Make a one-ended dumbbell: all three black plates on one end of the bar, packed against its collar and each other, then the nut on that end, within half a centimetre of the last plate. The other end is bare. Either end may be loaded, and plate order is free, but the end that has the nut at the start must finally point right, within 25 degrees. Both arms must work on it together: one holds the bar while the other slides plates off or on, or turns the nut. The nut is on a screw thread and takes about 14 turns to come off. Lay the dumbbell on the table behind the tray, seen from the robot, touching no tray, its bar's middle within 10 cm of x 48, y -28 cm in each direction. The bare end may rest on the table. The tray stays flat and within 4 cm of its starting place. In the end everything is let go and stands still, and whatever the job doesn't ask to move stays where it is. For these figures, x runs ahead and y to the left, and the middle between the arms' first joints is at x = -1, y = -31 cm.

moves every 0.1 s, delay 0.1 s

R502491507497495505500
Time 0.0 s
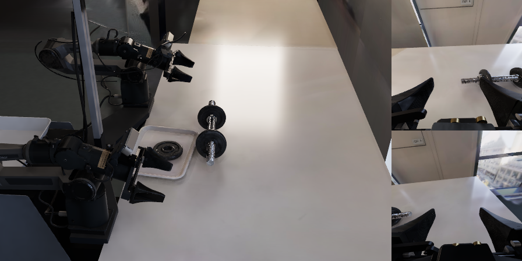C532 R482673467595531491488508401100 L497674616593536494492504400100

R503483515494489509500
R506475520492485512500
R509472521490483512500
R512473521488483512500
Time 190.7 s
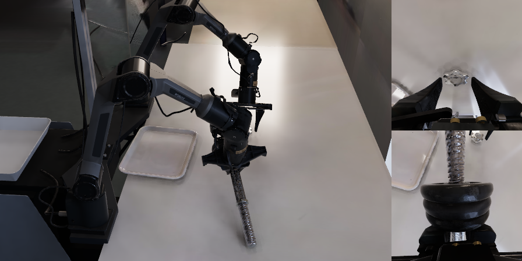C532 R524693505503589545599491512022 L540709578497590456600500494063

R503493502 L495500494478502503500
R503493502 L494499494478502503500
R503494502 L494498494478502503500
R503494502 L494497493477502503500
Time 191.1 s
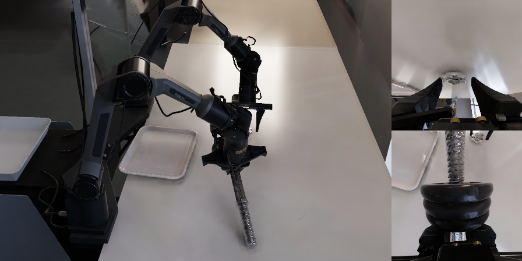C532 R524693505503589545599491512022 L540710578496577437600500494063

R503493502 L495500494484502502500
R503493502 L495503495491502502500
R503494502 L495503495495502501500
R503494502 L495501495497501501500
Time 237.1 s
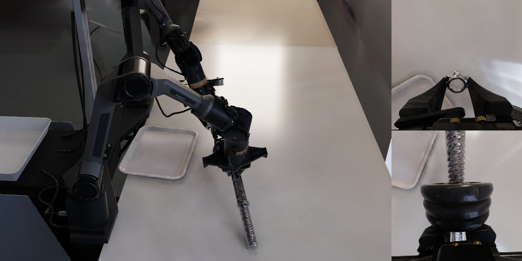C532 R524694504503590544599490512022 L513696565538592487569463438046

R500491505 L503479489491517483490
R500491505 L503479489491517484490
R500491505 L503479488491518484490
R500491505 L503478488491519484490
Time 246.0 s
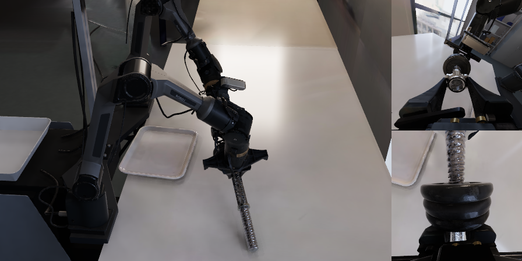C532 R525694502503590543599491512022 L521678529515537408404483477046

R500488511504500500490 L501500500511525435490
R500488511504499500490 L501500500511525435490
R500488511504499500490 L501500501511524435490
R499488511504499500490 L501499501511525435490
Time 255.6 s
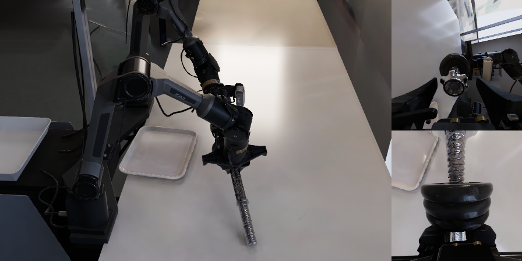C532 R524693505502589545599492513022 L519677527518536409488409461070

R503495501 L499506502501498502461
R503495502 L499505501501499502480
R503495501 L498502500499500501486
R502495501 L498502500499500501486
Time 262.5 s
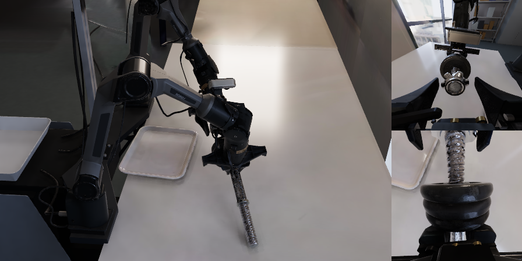C532 R524693505502589545599491514022 L519678527517538409402498480078

R503494502
R503494502
R503494502
R503494502
R503494502
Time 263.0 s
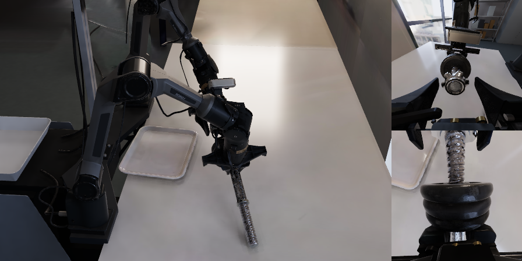C532 R524693505502589545599491514022 L519678528518539410402498480078

R503494502
R503494502
R503494502 L501498498500501500471
R503494502 L502498496499501500471
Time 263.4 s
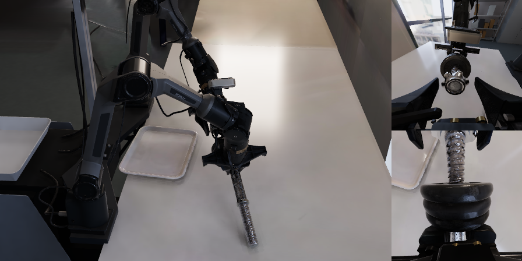C532 R524693505502589545599491514022 L519679528517540410402498480065

R503494502 L504497494499501500484
R503494502 L504497493
R503494502 L507494489
R503494502 L511492485
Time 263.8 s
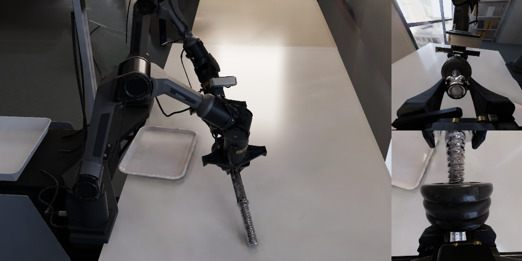C532 R524693505502589545599491514022 L520676526517538409402499481049

R503494502 L511509495
R503494502 L509528506
R503494502 L508541514
R502494502 L507532513
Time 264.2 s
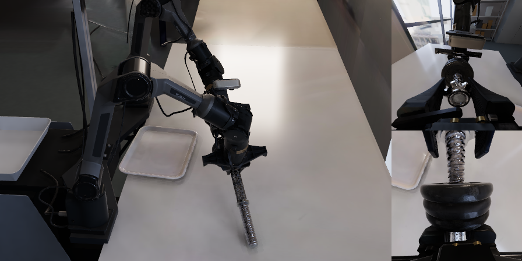C532 R524693505502589545599491512022 L522681525515539409401499484049

R501494503 L495518507
R501494503 L482506501
R501494503 L480482490
R501494503 L483458480
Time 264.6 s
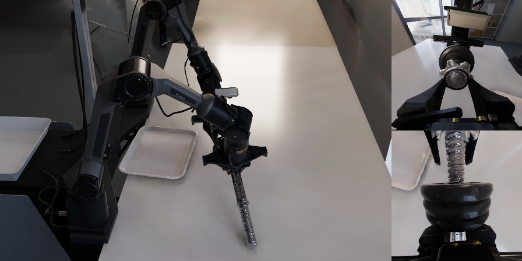C532 R524693505502589545599491513022 L519685526517541410402498481049

R501494502 L502463484
R503494502 L515474489497502499500
R504494502502503499490 L515504501498502499500
R504494502 L512526511
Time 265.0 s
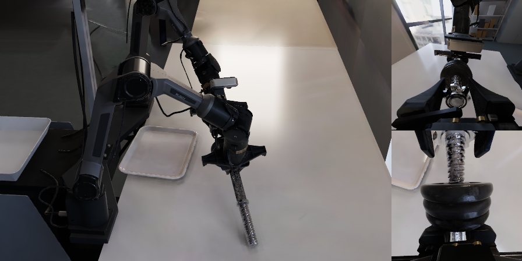C532 R523693505501589545599491514022 L522676523518539410402499481049

R504494502 L509539516
R502494502 L507530514
R501494502 L494517507
R501494502 L482506500
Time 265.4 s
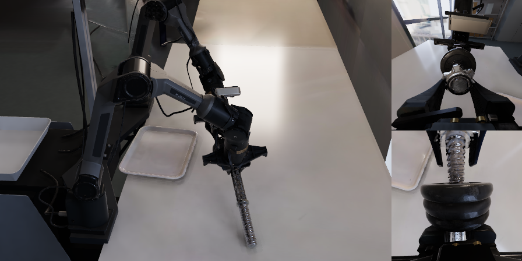C532 R524693505503589545599491512022 L522685526516540410402499482049

R501494502 L480481489
R501494502 L483458480
R501494502 L503463484
R504495502 L515474489497503499500
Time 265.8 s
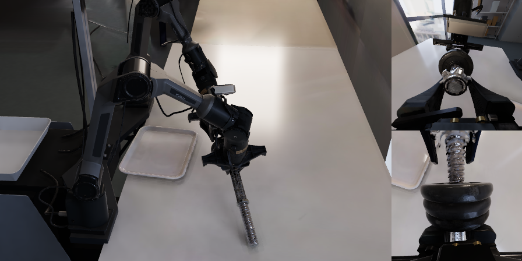C532 R523693505501589546598491515022 L519678523519540411402498478049

R505495502501503499490 L515503501498503500500
R504494502 L512526511
R503494502 L509540516
R502494502 L507531514
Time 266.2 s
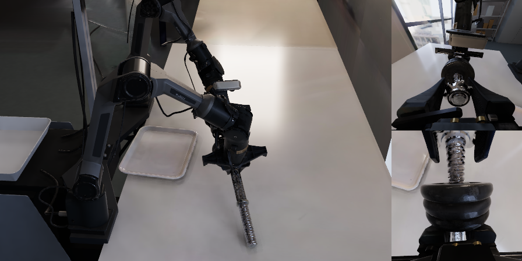C532 R524693505502589545599492511022 L522681524515539409401499483049

R502494502 L494517507
R501494503 L482506501
R501494503 L480482489
R501494503 L483458480
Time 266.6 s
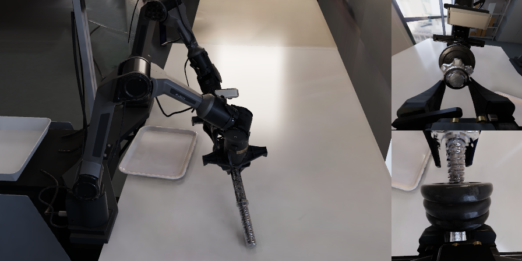C532 R524693505502589545599491512022 L519685526517541410402498481049

R502494503 L502463484
R504494502 L515473488496503499500
R505494502501502499490 L515503501498503499500
R505494502 L512526511
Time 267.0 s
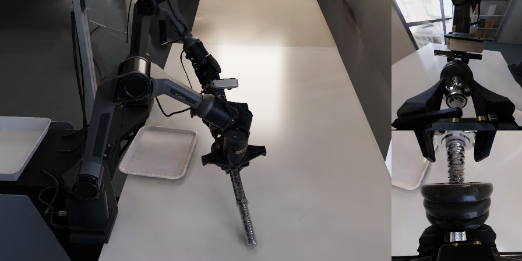C532 R523693505501589545599492513022 L522676522517539410402499481049

R504494502 L508539516
R503494502 L507531514
R502494502 L494518507
R502494502 L482507501
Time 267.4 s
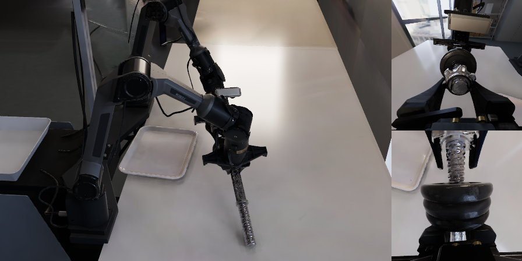C532 R524693505502589545599492511022 L522685525516540410402499483049

R502494502 L480482490
R502494502 L483458480
R502495502 L503462484
R504495502 L516472488496502499500
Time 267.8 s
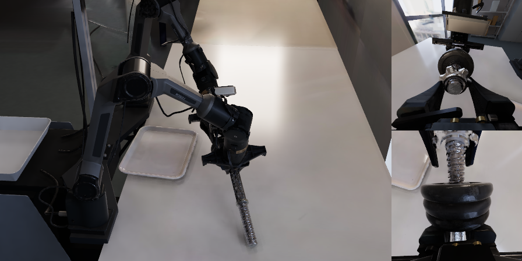C532 R523693505500589545599492515022 L520679523519541411402498478049

R505495502501503498490 L516503501497503499500
R505495502501502498490 L512526511
R504495502 L508539516
R502494502 L507531514
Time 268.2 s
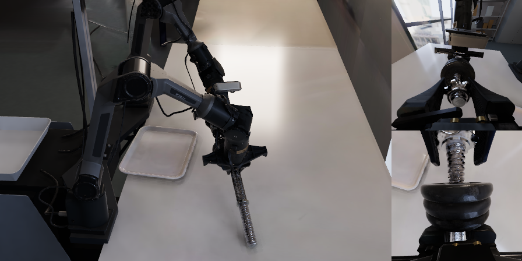C532 R524693505503589545599491511022 L523682523515539409401499483049

R500494503 L494517507
R500494503 L484506501
R500494503 L482502498
R500494503 L491482491
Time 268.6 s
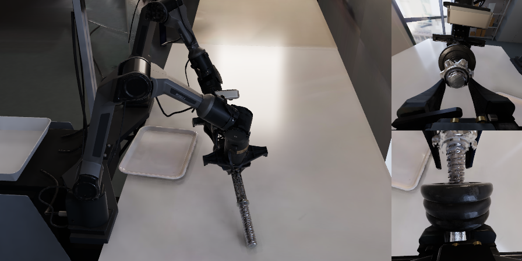C532 R524693505503589545599491511022 L519687525516540410402498482049

R500494503 L502465487
R501494503 L504468489
R502495502 L500478491
R502494502 L498493496
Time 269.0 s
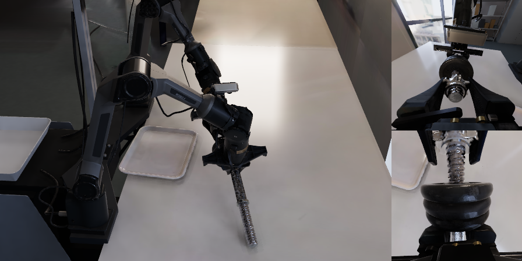C532 R524693505502589545599491513022 L521678523518539409402499480049

R502494502 L498499497
R502494502 L498499497
R502494503 L498499497
R502494503 L498499498
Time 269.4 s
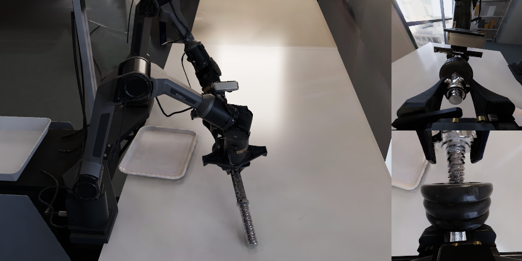C532 R524693505502589545599491513022 L521678522518539410402499480049

R502494502 L498499498
R502494502 L499499498
R502494503 L499499498
R502494503 L499499499
R502494503
R502494503
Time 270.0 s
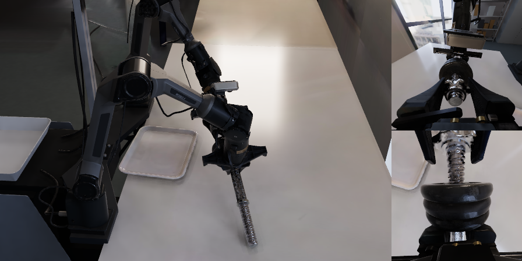C532 R524693505502589545599491513022 L521678522517539409402499481049

R502494503
R502494503 L505497496
R502494503 L511493493
R502494503 L512508500
R502494503 L512527511
R502494503 L511541518
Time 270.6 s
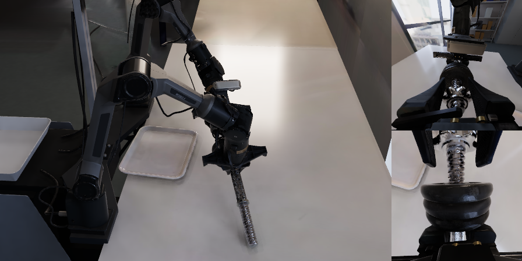C532 R524693505502589545599491513022 L522678520514538409401499484049

R502494503 L510531517501497501500
R502494503 L497517510501497501500
R502494503 L485507504500496501500
R502494503 L484484494500496501500
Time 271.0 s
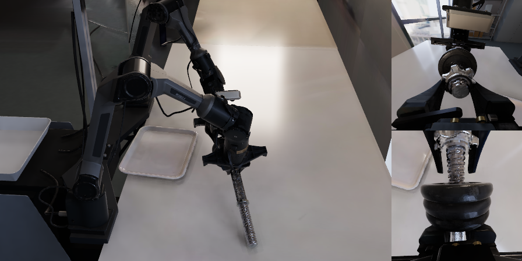C532 R524693505502589545599491513022 L520686523514539409401498484049

R502494503 L488460484
R503494502 L505464487
R505494502502503499490 L518474492
R506494502502504498490 L518505505
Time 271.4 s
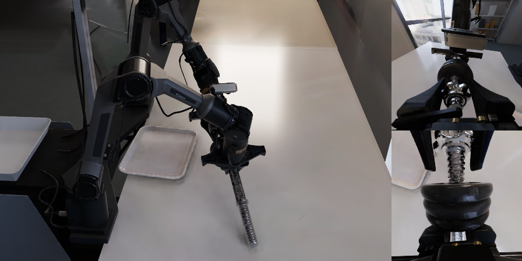C532 R523693505500589545599492515022 L520676518516539409402499482049

R506494501502503498490 L516528515
R505494502502502499490 L514541521
R503494502 L510531517
R503494502 L497518511500497501500
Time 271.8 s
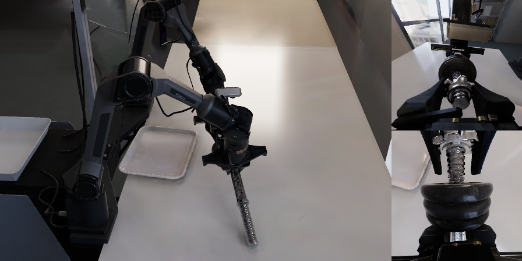C532 R524693505502589545599491513022 L522685521513539409401499485049

R502494502 L485508505500496501500
R502494503 L484484494500497501500
R502494503 L488460484
R503494502 L506463487
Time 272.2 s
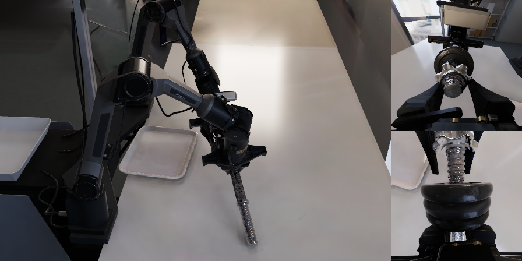C532 R523693505500589545599492515022 L519683521517541410402497480049

R506495502501503498490 L519475493
R507495501501504498490 L519506506
R506495502501503498490 L516528516
R504494502 L514541521
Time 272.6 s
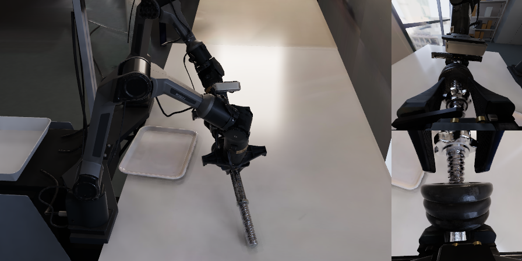C532 R524693505502589545599491513022 L522679519514538409401499484049

R503494503 L510531517
R502494503 L497518510500496501500
R502494503 L485508504500496501500
R502494503 L484484494500496500500
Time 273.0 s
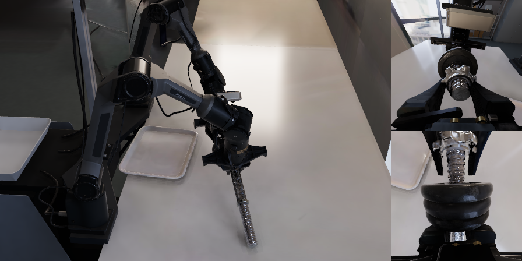C532 R524693505502589545599491513022 L521687522514539409401498483049

R502494503 L487459484
R503494503 L505463487
R505495502502503499490 L518473492
R506494501502504498490 L518504505
